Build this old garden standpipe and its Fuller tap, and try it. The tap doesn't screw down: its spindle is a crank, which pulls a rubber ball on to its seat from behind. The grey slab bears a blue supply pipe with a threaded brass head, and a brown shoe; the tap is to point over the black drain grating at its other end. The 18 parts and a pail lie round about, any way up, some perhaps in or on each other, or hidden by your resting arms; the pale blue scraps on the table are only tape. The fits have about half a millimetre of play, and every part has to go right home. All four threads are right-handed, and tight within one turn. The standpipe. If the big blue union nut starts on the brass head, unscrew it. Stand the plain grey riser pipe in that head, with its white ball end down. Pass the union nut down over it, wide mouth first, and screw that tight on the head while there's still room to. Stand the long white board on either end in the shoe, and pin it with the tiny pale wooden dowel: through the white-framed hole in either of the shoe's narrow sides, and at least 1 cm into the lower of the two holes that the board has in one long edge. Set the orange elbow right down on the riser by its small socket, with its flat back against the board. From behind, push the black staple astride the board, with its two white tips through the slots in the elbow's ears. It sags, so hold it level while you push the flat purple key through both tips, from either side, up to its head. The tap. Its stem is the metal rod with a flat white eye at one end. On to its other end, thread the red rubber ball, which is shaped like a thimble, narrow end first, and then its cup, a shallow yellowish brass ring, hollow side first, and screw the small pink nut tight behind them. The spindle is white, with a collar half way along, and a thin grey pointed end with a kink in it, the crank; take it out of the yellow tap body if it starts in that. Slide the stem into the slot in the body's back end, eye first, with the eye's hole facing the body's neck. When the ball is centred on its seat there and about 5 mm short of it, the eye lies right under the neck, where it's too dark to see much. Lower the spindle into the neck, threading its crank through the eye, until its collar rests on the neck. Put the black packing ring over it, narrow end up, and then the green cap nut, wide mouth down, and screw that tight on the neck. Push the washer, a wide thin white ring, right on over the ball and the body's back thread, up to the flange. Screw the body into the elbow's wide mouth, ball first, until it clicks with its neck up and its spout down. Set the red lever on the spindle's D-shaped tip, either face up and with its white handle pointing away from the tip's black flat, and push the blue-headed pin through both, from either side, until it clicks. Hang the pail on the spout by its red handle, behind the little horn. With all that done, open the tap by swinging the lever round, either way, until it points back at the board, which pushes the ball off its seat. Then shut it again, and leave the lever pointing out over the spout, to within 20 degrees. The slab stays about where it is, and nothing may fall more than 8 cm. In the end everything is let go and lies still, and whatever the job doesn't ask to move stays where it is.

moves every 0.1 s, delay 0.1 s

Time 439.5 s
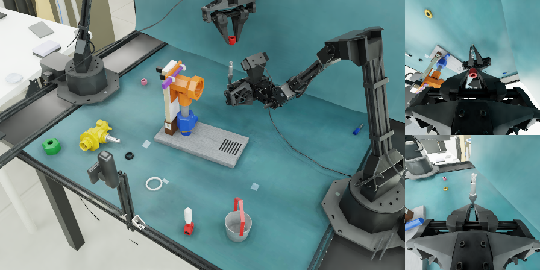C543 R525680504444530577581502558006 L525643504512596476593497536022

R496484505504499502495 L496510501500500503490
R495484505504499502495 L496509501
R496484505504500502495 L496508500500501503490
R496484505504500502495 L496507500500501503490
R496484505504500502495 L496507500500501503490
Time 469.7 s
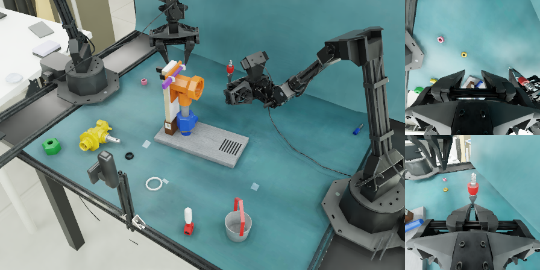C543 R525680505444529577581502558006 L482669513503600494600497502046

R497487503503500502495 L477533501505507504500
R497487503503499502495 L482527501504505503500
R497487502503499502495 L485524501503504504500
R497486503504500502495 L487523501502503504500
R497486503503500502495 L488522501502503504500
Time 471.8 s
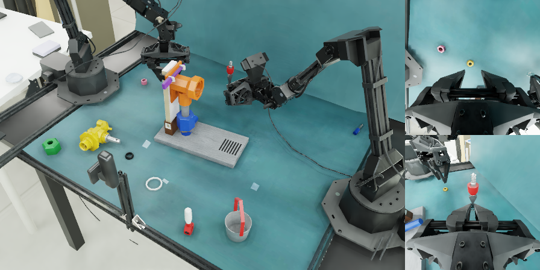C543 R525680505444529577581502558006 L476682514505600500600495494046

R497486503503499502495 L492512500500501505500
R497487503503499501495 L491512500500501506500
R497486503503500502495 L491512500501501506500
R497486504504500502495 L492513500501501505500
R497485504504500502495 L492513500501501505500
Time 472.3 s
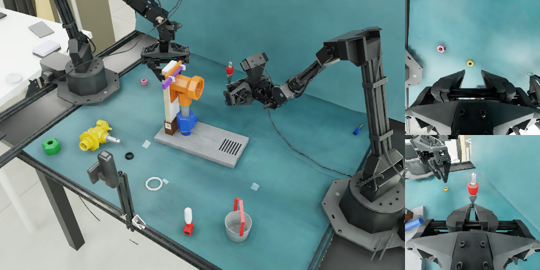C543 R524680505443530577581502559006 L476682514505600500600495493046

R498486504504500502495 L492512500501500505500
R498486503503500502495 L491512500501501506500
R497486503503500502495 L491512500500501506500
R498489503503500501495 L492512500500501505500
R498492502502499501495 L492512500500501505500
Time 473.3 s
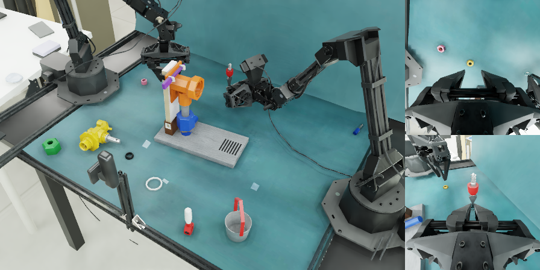C543 R524682504443532576580502559006 L476682514505600500600495494046

R499490502 L492512500501501505500
R499490502 L492512500501501505500
R499490502 L492512500500501505500
R499490502 L492512500500501505500
R499490502 L491512500501501506500
R499490502 L491512500501500506500
R499491502 L492513500501501505500
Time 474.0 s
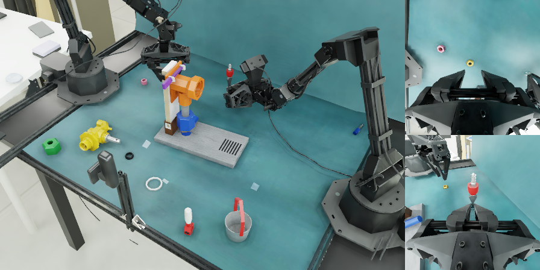C543 R524682504443531576580502559006 L476682514505600500600495493046

R499491502 L492513500501501505500
R499491502 L492512500501501505500
R499491502 L491512500500500506500
R499491502 L492512500500500506500
R500492501 L492512500501501505500
R499493501 L492512500501501505500
R499496501 L493512500501501505500
R499497500 L492512500501501505500
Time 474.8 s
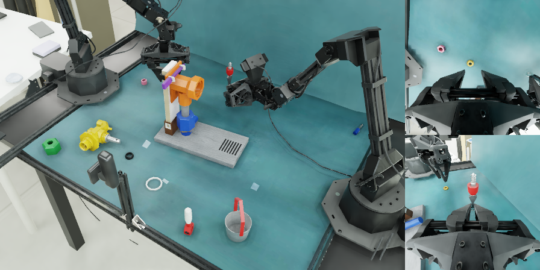C543 R524681504443530577580502559006 L476683514504600500600496494046

R499497500 L492512500501501505500
R499497500 L492512500500500505500
R499497500 L492512500500500505500
R499497500 L492512500501501505500
R500498501 L492512500501501505500
L492512500501501505500
L492512500501501505500
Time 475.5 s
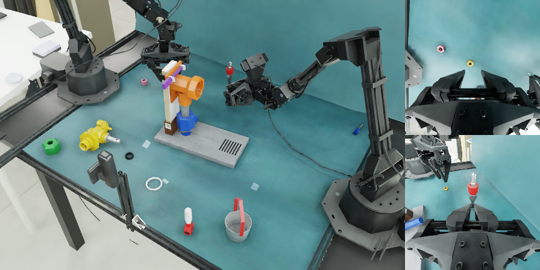C543 R524680504443530577581502559006 L476683514505600500600495493046

L492512500501501505500
L489521500500500505500
L486529500500500505500
L485534500501501506500
L485533500501501506500
L487528500501501505500
L488525500500500505500
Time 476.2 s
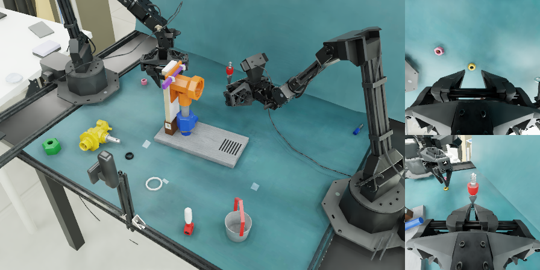C543 R524680504443530577580502559006 L474690514505600500600495493046

L489523500500500505500
L490522500501501506500
L490520500501501506500
L492516500501501505500
L495512500500501505500
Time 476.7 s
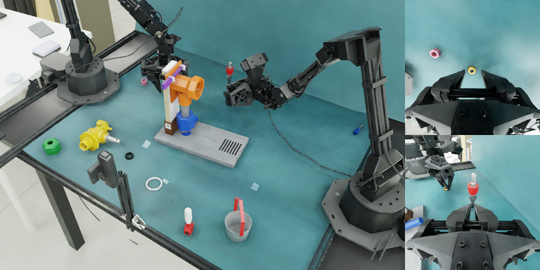C543 R524680504443529577580502559006 L475694514505600500600495493046

L497509500500501505500
L497509500500500505500
L495509500501500505500
L494510500501500504500
L493510500501501504500
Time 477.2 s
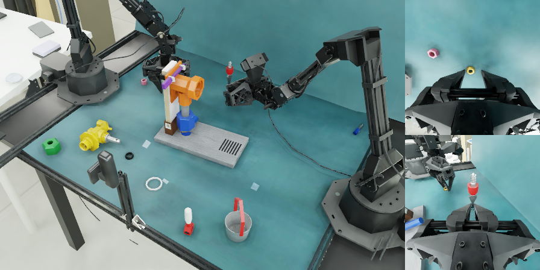C543 R524680505443529577580502559006 L475694514504600500600496494046

L493510500500501504500
L493510500500501505500
L493510500500501505500
L494510500501500504500
L493510500501500504500
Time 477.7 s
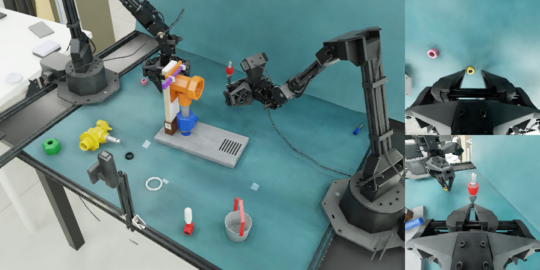C543 R524680505443529577580501559006 L476694514504600500600496493046

L494509500501501504500
L493510500500501504500
L493509500500501504500
L493510500500501504500
L490514500501501505500
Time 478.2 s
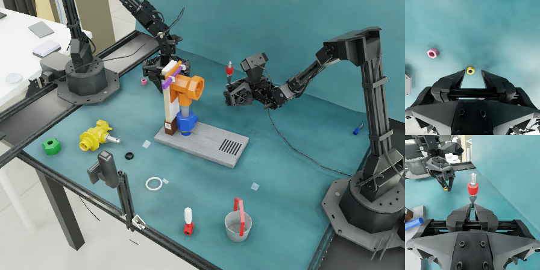C543 R524680505443529577580501559006 L476694514504600500600496494046

L487517500501500505500
L485519500500501505500
L485517500500501505500
L486514500500501505500
L488512500501501505500
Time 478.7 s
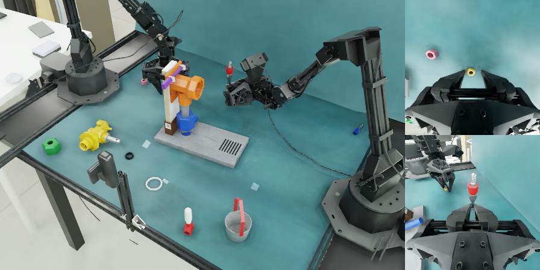C543 R524680505443529577580501559006 L475696514505600500600495494046

L492507500501501505500
L496502500501501505500
L497502500500500505500
L496504500500500504500
L495506500500500504500
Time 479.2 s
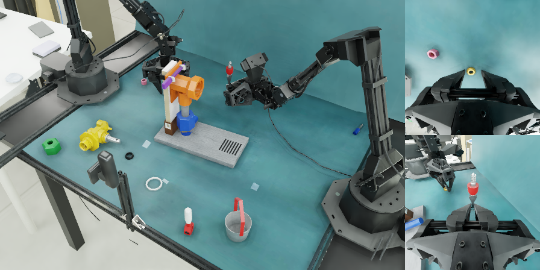C543 R524680505443529577580501559006 L475695514503600500600497493046

L495506500501501503500
L495506500501501503500
L495507500500501503500
L495507500500500503500
L495507500500500503500
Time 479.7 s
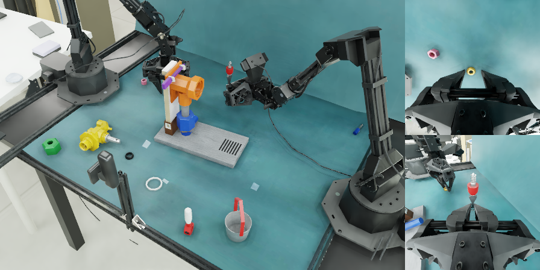C543 R524680505443529577580501559006 L475695514503600500600497493046

L495507500500500503500
L495507500501501503500
L495507500501500503500
L495507500500501503500
L495507500500501503500
L495507500500501503500
L494507500500500503500
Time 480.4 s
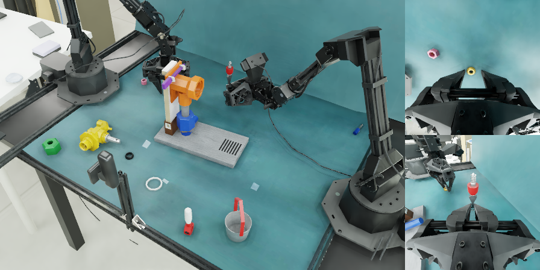C543 R524680505443529577580501559006 L475695514503600500600497493046

L494507500501500503500
L494507500501500503500
L493508500501501504500
L491510500500501505500
L490512500500501506500
L488514500501502507500
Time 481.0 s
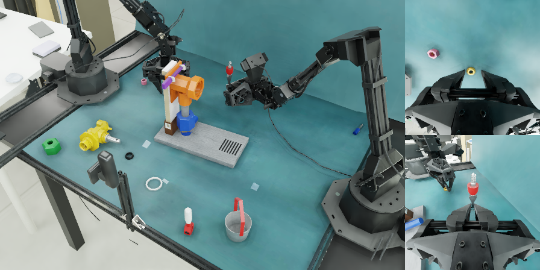C543 R524680505443529577580501559006 L475695514503600500600497494046

L489513500501501506500
L490511500501501505500
L490511500501501505500
L491510500500501505500
L491510499500501505500
L490511499500501505500
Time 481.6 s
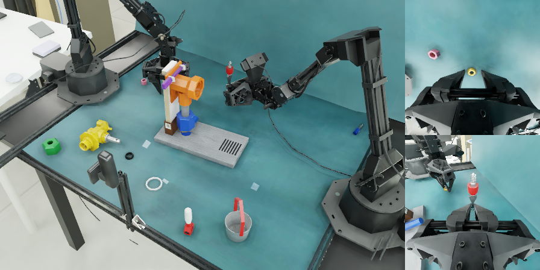C543 R524680505443529577580501559006 L475696514501600500600499493046

L491511500501501505500
L491510500501501505500
L491510500501501505500
L491510500500501505500
L491510499500501505500
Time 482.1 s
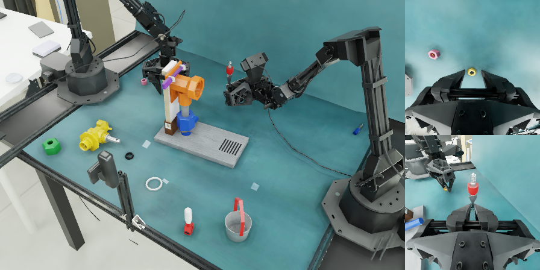C543 R524680505443529577580501559006 L475696514501600500600499493046

L491510499500501505500
L491510500501501505500
L491510500501501505500
L491510500501501505500
L492510500500501505500
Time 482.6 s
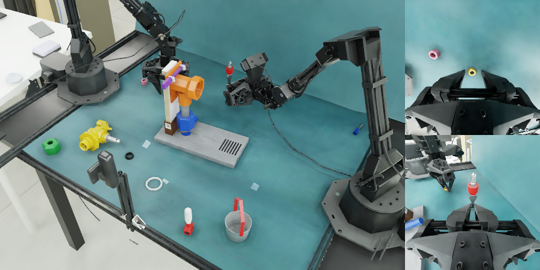C543 R524680505443529577580501559006 L474696514501600500600499493046

L492510499500500505500
L492510499500500504500
L492510500501501504500
L490512499501501505500
L490513499501501505500
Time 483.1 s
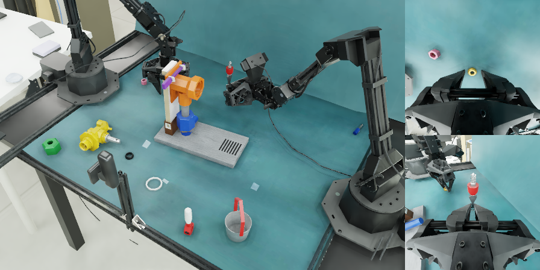C543 R524680505443529577580501559006 L474696514501600500600499493046

L489513500501501505500
L489512500501500505500
L489512500501500506500
L488512500500501506500
L489511500500501505500
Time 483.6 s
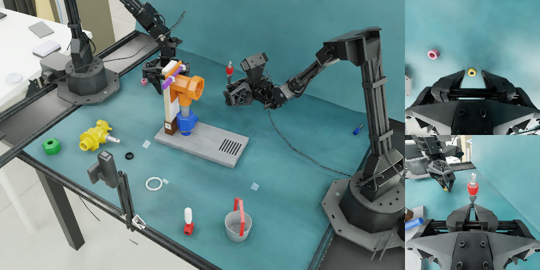C543 R524680505443529577580501559006 L474697514501600500600499493046

L489511499500501505500
L489511500501501505500
L489511500501501505500
L489511500501501505500
L489511500500500505500
L489511500500501505500
L488511500501501506500
L488511500501500506500
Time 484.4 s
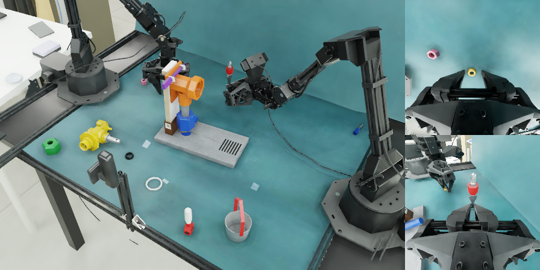C543 R524680505443529577580501559006 L475697514501600500600499493046

L489511500501501505500
L489511500500501505500
L489511500500501505500
L489511500501501505500
L489511500501501505500
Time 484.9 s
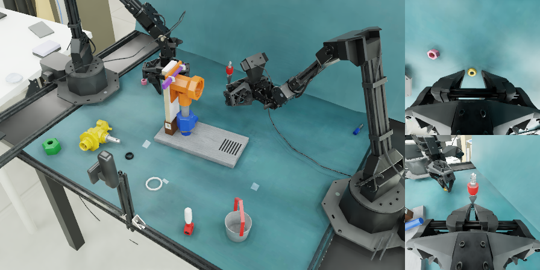C543 R524680505443529577580501559006 L475697514501600500600499493046

L489511500501501505495
L488511500500501506495
L488511500500500506490
L489511499500500505490
L489511500501500505490
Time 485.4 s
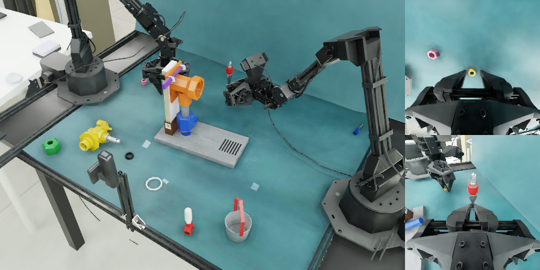C543 R524680505443529577580501559006 L475697514501600500600499493034

L489511500501501505490
L489511500501501505490
L489511500500501505490
L489511500500501505490
L488511500501501506495
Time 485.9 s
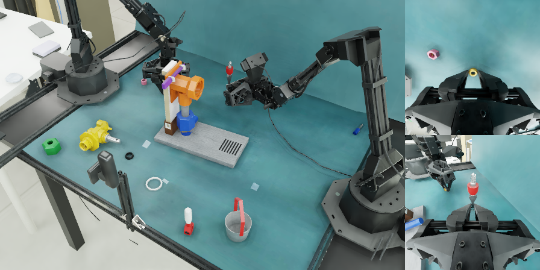C543 R524680505443529577580502559006 L475697514501600500600499493026

L488511500501501506495
L489511500501501505495
L489511500500501505505
L489511500500500505500
L489511499500500505500
L489511500501501505500
L489511500501501505500
L489511500501500505500
L488511500500500506500
L488511500500501506500
